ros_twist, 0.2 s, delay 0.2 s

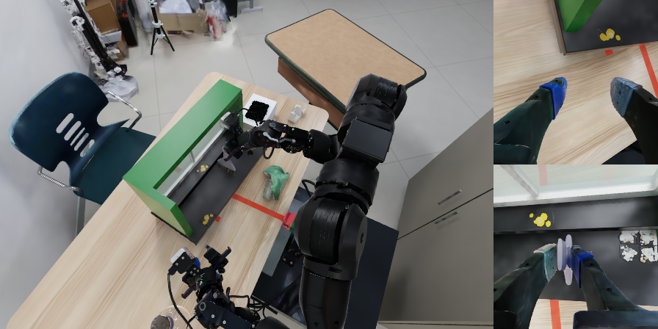R 342 -78 165, 67 6 -74, -11 -98 -18, 10. L 246 240 135, 55 -50 -67, -35 -86 37, 40. Camera 66 328 902, 22 -45 -87, -90 -44 0

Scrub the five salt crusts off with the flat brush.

right_twist: {linear: {x: -0.013, y: -0.096, z: -0.001}, angular: {x: 0.01, y: 0.00, z: 0.03}}
right_gripper: {position: 0.000}
left_twist: {linear: {x: 0.000, y: 0.000, z: 0.000}, angular: {x: 0.00, y: 0.00, z: 0.00}}
left_gripper: {position: 0.040}
